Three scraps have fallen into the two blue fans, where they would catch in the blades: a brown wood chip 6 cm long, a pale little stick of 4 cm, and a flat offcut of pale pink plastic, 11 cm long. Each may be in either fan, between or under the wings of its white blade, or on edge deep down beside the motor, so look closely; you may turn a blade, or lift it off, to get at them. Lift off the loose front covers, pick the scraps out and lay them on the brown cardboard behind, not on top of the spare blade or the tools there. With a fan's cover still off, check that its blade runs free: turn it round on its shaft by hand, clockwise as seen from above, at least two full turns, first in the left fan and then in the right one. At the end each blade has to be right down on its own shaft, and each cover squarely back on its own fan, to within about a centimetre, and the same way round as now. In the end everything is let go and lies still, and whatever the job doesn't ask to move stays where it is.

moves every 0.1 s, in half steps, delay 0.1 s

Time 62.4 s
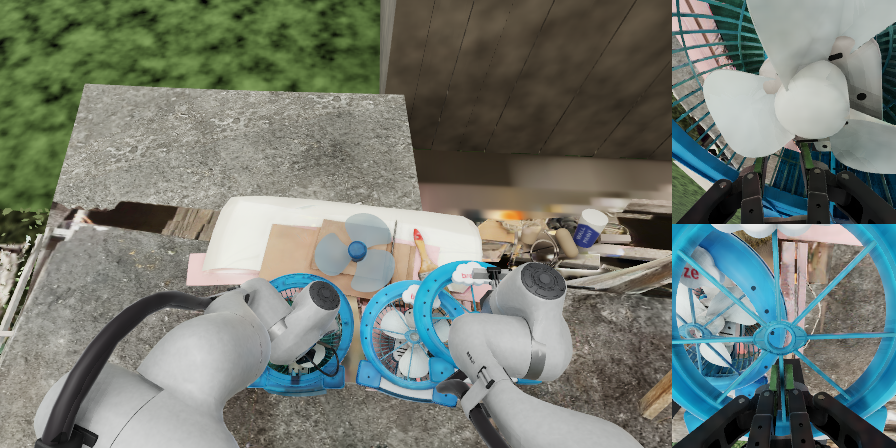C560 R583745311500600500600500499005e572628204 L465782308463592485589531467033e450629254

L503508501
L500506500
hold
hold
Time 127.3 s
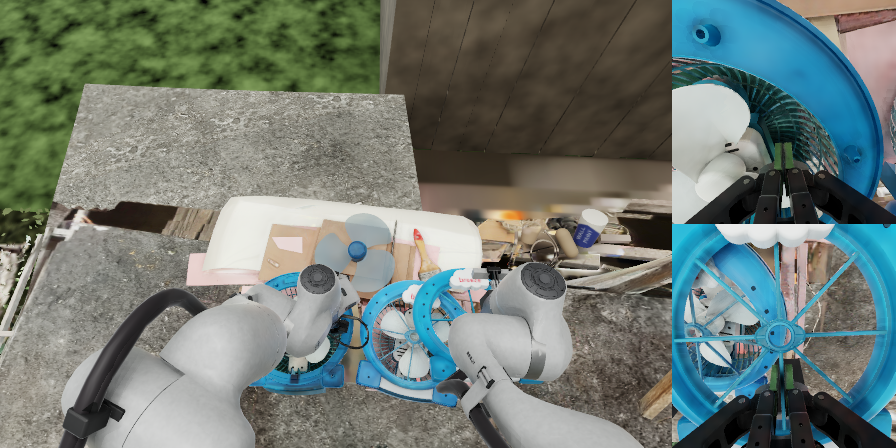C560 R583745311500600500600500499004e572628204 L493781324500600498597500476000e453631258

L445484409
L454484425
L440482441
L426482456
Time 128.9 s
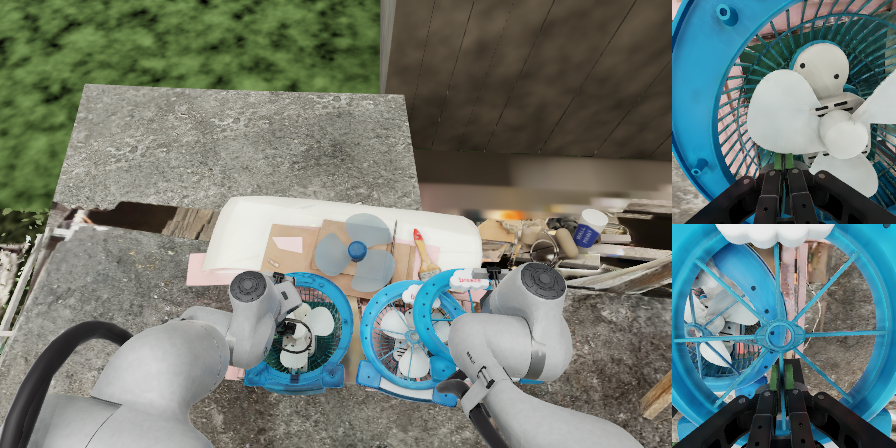C560 R583745311500600500600500499004e572628204 L461779326501600502598500478000e444627251

L527502579494504501500
L524504560494504501500
L540482549493504499500
L558460539493504499500
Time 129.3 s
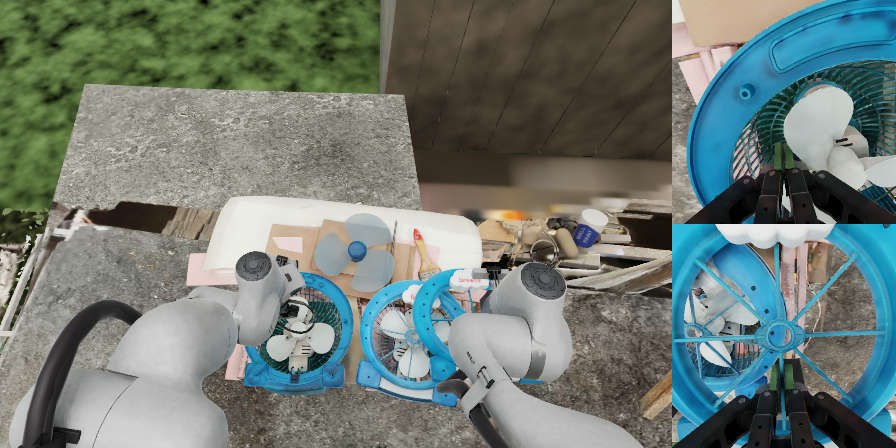C560 R583745311500600500600500499004e572628204 L464778337500600502598501478000e445629256

L556416524493502499500
L545380512
L528398496
L513424486
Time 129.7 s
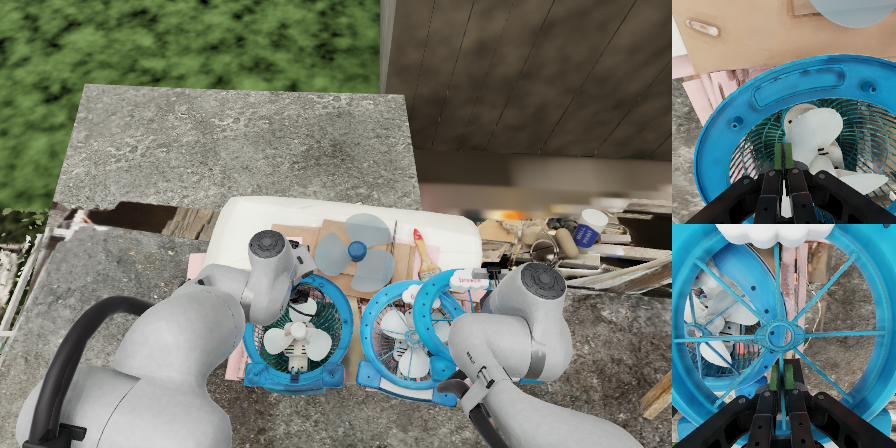C560 R583745311500600500600500499004e572628204 L470770342500600501597500476000e446629256

L506458478
L504482475
L504490475
L505492477
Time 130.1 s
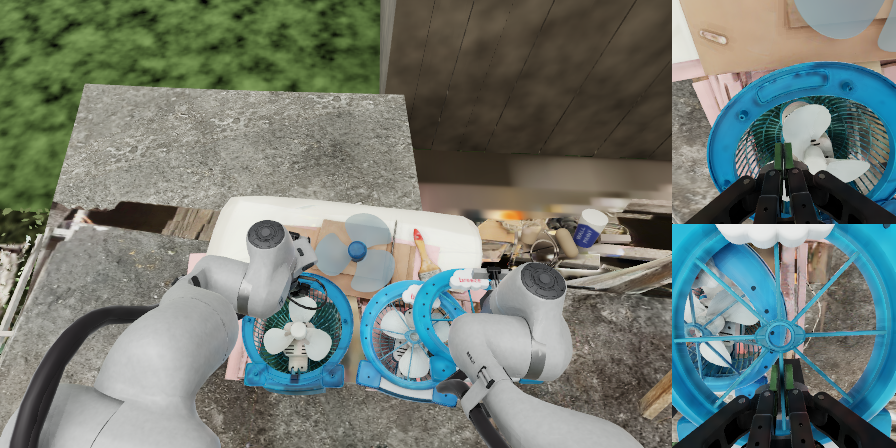C560 R583745311500600500600500499004e572628204 L471763343500600501597500477000e445627251

L506490481
L506490485
L503492489
L501496493
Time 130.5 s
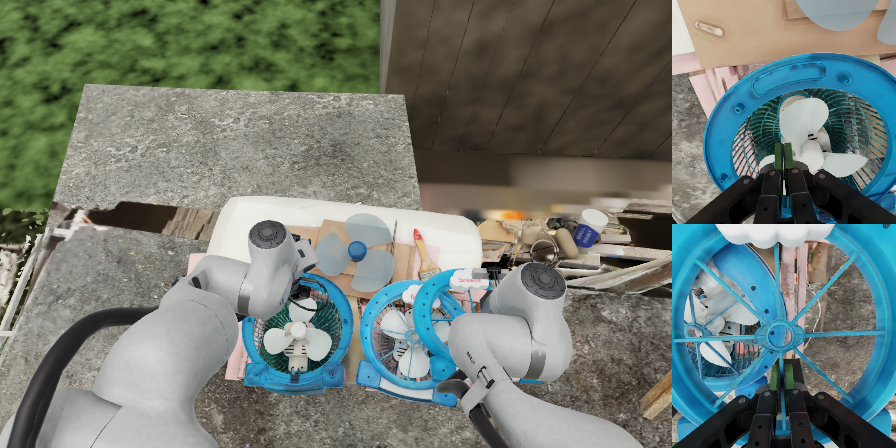C560 R583745311500600500600500499004e572628204 L471763340500600499597500477000e444627250

hold
hold
hold
L502502504
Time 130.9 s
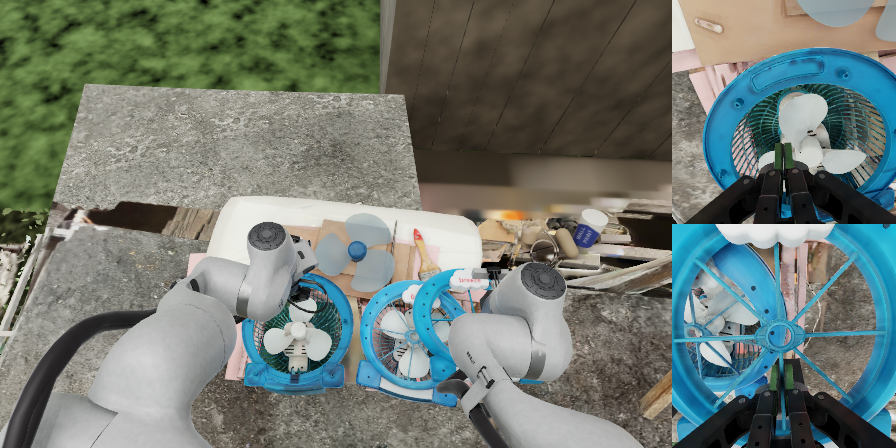C560 R583745311500600500600500499004e572628204 L471762339500600499597500477000e444627248

L502502504
L502502504
L502502504
L500502504
L500502504
L500502504
L500502504
L500502504
L500502504
L500502504
L500502504
R471500502 L494474501502502499526
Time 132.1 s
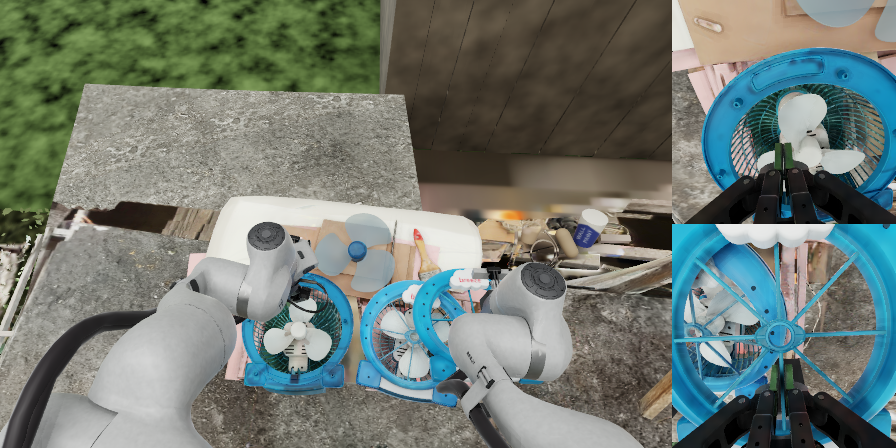C560 R583745311500600500600500499004e572628204 L471762339500600499597500477000e444627248

R440500503504500500496 L487448501504502500526
R440500503 L486446499504502500523
R424498503506502499496 L469432490504500500514
R417498502507506501495 L454426482506500499506
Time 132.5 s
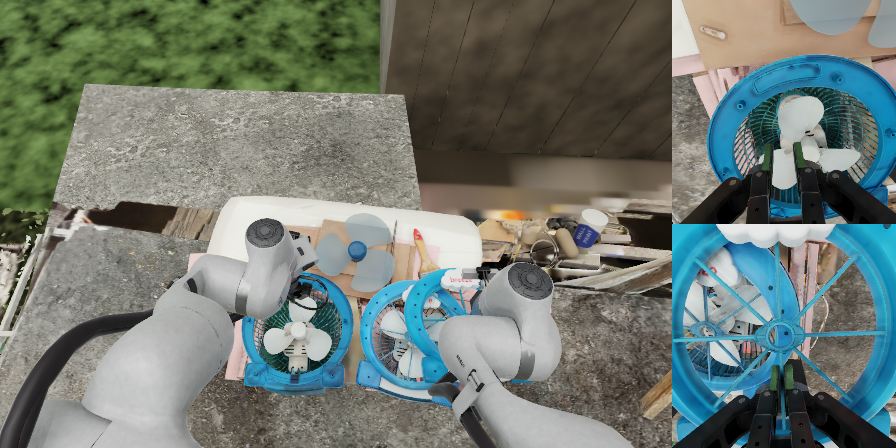C560 R576746311500600500600500501004e572628203 L471757341501600501597499477026e443626245

R405498502509506500496 L442420477506502499500
R426496502507506501496 L448436476
R423496501507506501496 L439448468504502500500
R420496503508508502496 L430458463505502502500
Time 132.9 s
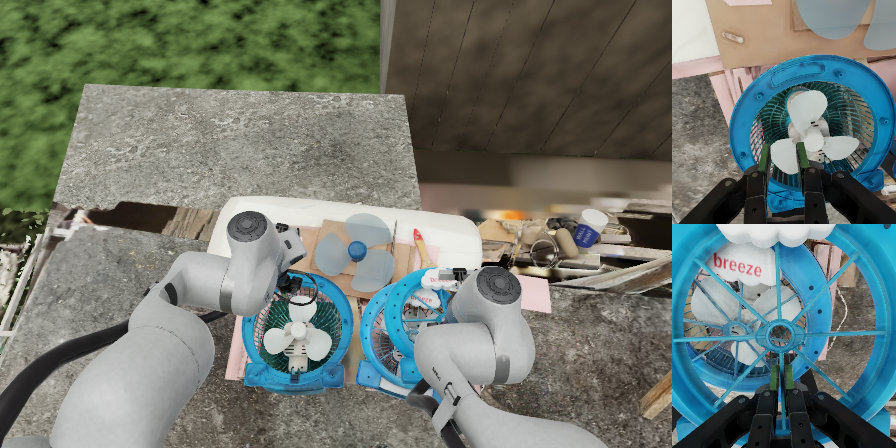C560 R565746311501600502600499502004e572629202 L466748341502600504597499477026e440625238

R407496505510508501496 L416460459505502502500
R423496506508508502496 L428470464
R419496506507506501496 L423470465506502503500
R414494509508506502496 L420472462506502503500
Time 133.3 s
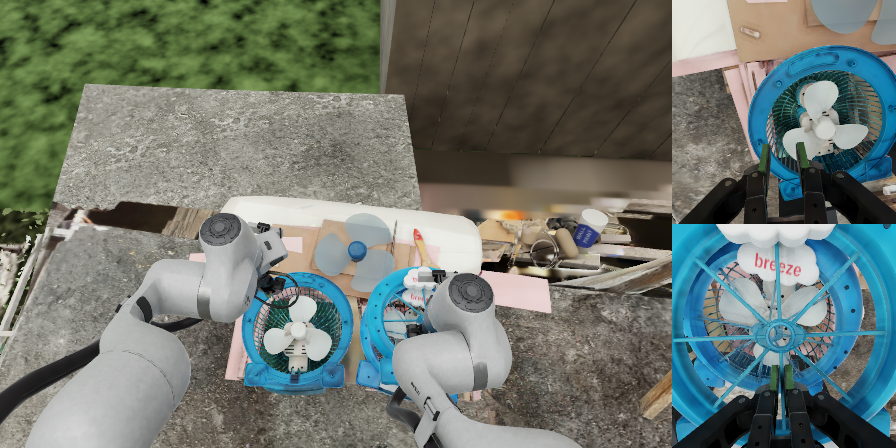C560 R554746311501600506600499502004e571629201 L457743339504600506597498478026e436625230

R400494509508506502495 L410470461506502503500
R416494510506506503496 L425476464505502504500
R411496512505506504496 L424474462505502504500
R407498513505508504496 L421474461505502504500
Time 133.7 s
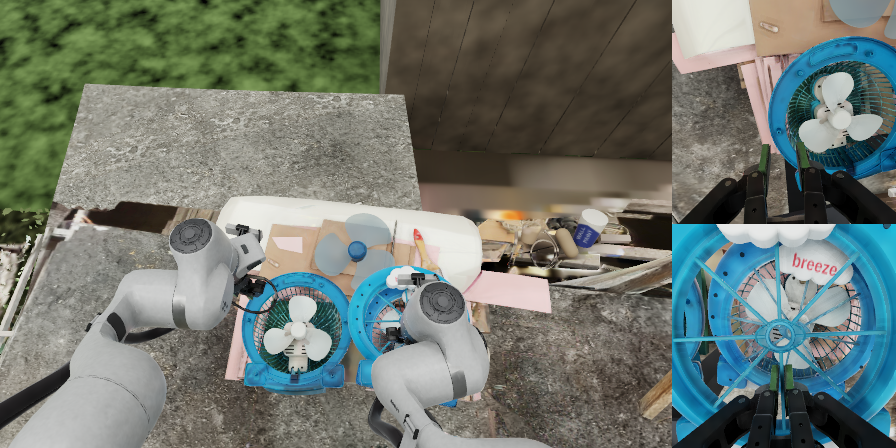C560 R543745310502600510600498502004e570629201 L447740336504600509597498478026e434626223

R394498515505508504496 L413472461506502503500
R409498513503506505496 L428478464505502504500
R407498513503506505495 L435480465504502503500
R402498513503506505496 L442482466504504503500
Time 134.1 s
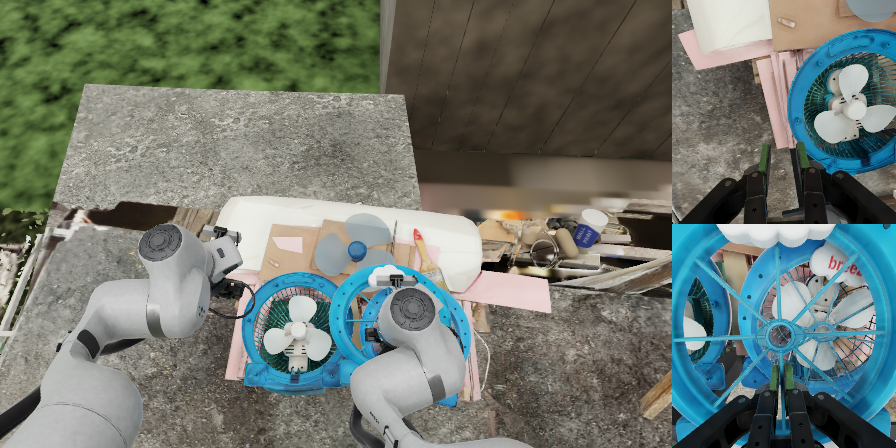C560 R531745311502599513600498501004e569629204 L436736334505599512598498478026e432627216

R391498514505506504496 L438482466504504503500
R409498513502506504496 L449486469
R407498514504506503496 L464490472
R407498517505506502496 L480496477
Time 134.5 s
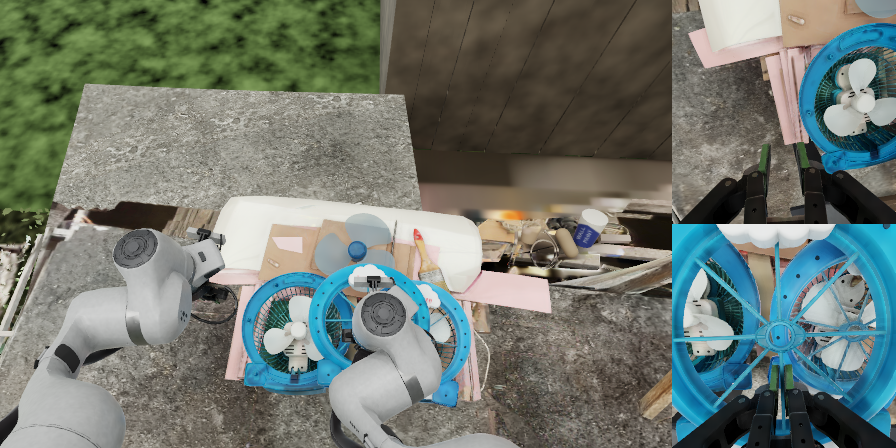C560 R520745311501599515600499501004e567628207 L431734332506599513597497477026e432628212

R396498518505504502496 L487500480498502505500
R416498517 L488500482498502505500
R414498518504504503496 L488500482498502505500
R409498521504506503496 L489500483
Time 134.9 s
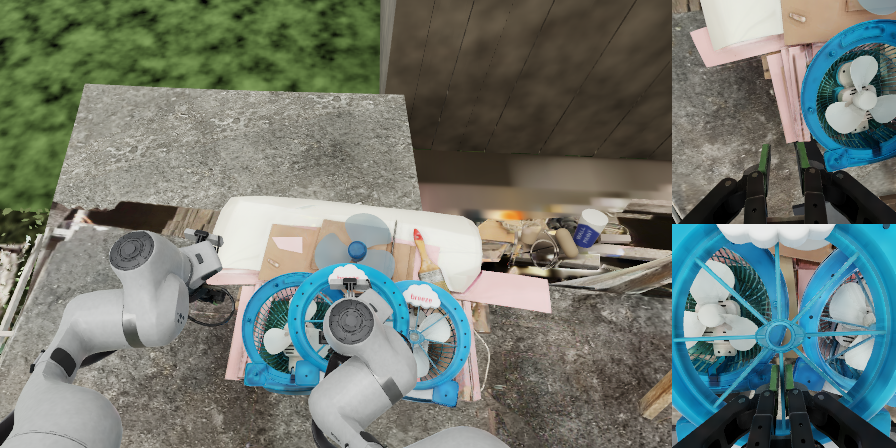C560 R508745310501598517600498501004e565627212 L430734331505599513597498477026e431629210

R398498522505506502496 L491498489
R414498518504506503496 L496498493
R408498519504506503496
R404498521505506504496
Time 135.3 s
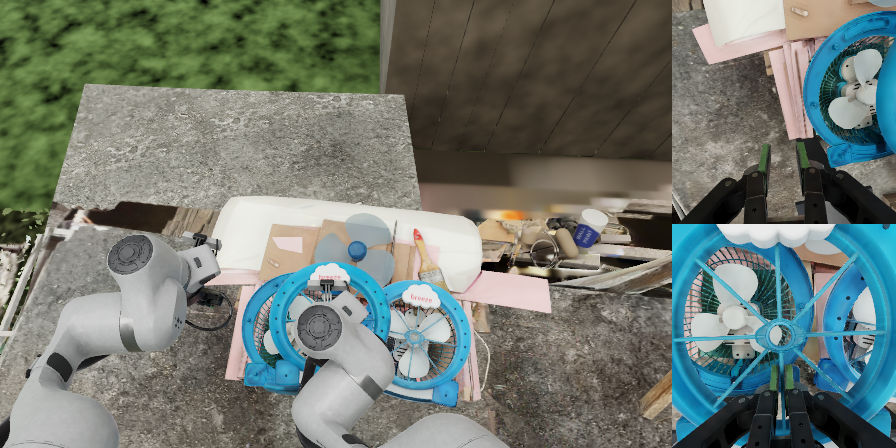C560 R496746311503598520600497501004e563627220 L428734329504599513597500476026e431629208

R392496520505506504496
R411496517501506506496
R410512515501506506496
R416524517502506504496
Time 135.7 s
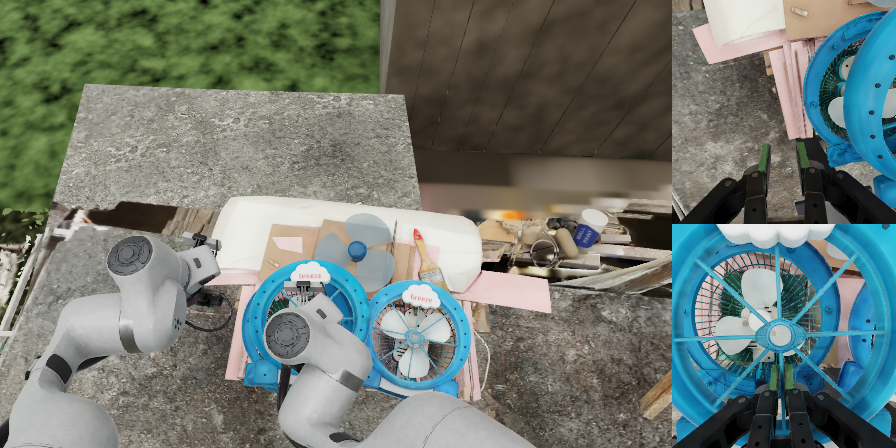C560 R485746312503597524600497501004e562627228 L428734329504599513597499476026e431629208

R425526514500506504496
R441540509496506505496
R460544511495506503496
R471546509496506502496
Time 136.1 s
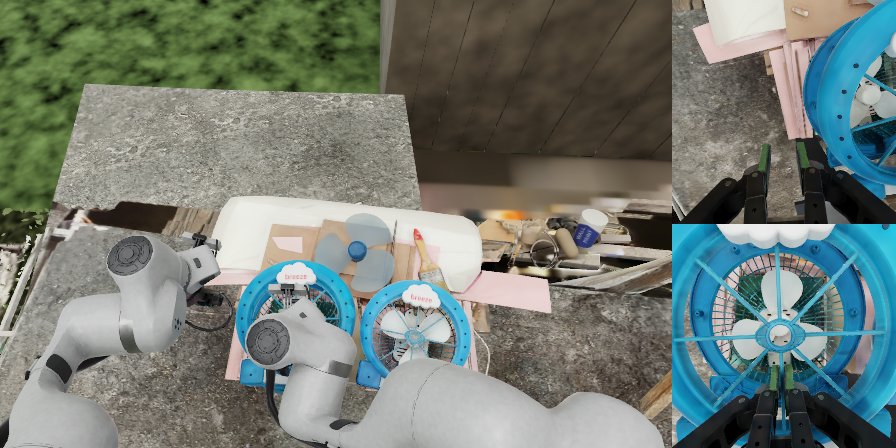C560 R477750312502597526600498501004e563629241 L428734329504599513597499477026e431629208

R477534508496506502496
R483530507498506501496
R487524509499506503496
R488522511501506502496
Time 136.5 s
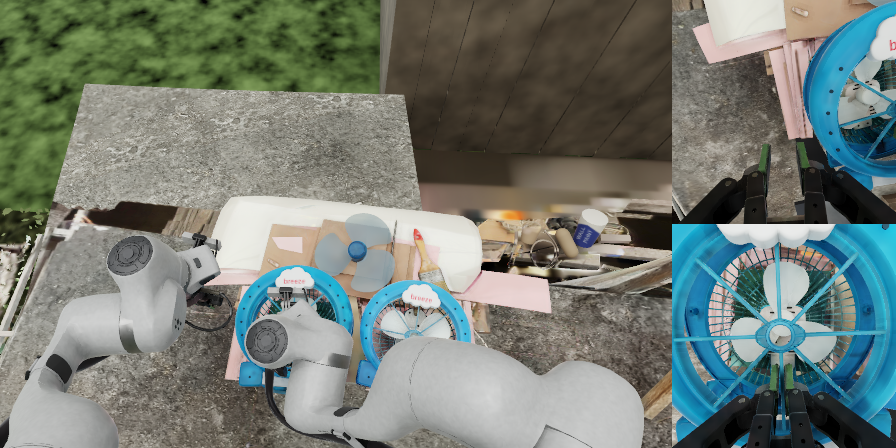C560 R476757312502597524600498501004e564631250 L428734329504599513597499477026e431629208

R488520511501506502496
R487520509501506502496
R487520509502506504496
R487520509502506504496
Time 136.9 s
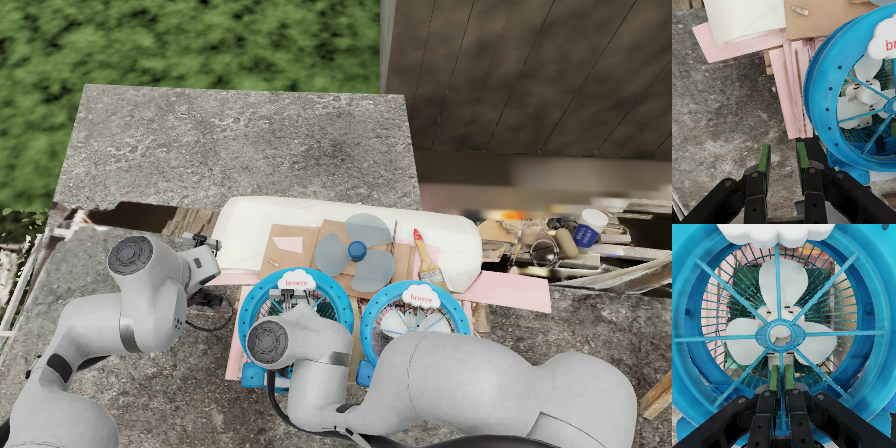C560 R477759312503597524600497501004e563632252 L428734329504599513597499477026e431629208

R485516510502504504496
R484512509502504504496
R484506509502504504496
R484504509502504504496
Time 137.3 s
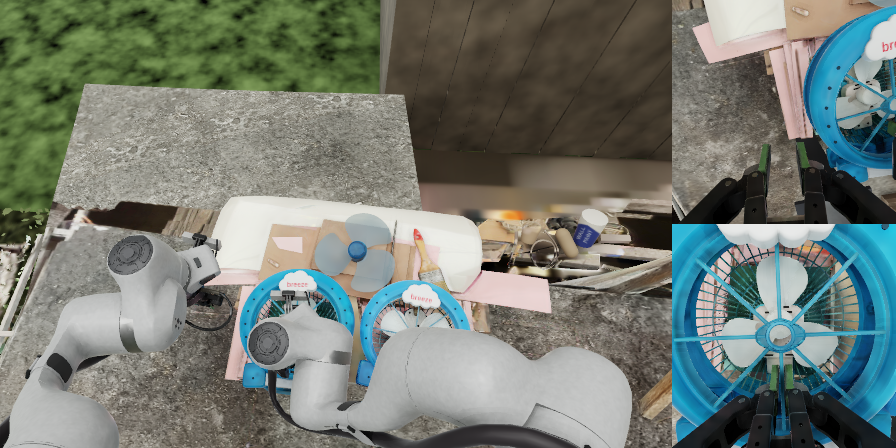C560 R477761312503597524600497500004e563633254 L428734329504599513597499477026e431629208

R482502510502504504496
R483502511502504504496
R486502508
R489502506
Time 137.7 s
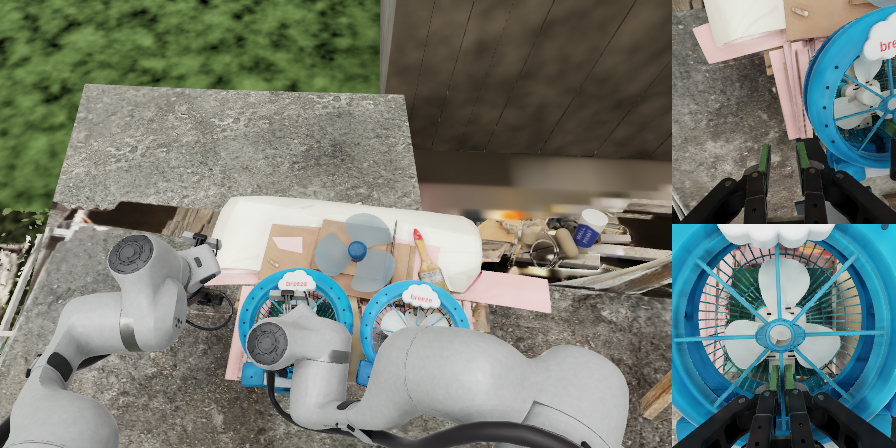C560 R476761313503597524600498499004e563633255 L429734330504599513597500476026e431629209

R495502503
hold
hold
hold
